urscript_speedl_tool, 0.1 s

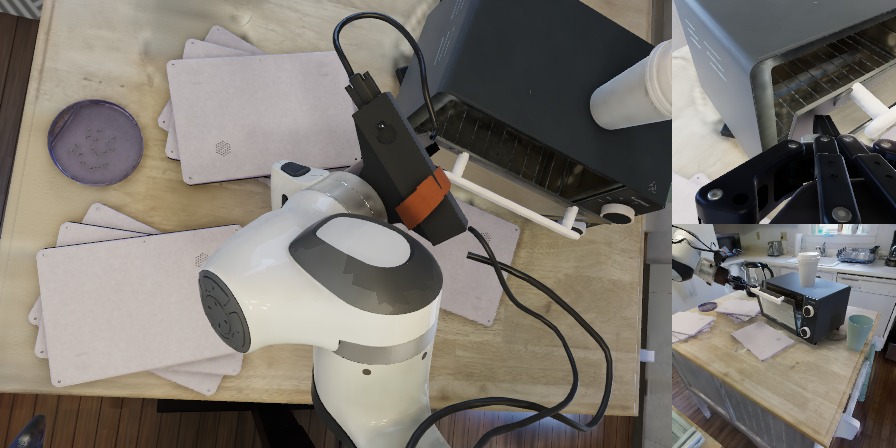R 263 551 136, 72 48 50, 57 1 -82, 0. Camera 735, 26 96 8, 97 -26 0

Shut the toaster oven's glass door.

speedl(in_tool([0.012, -0.016, 0.015, 0.00, 0.00, 0.00]), a=5)
rq_move(254)
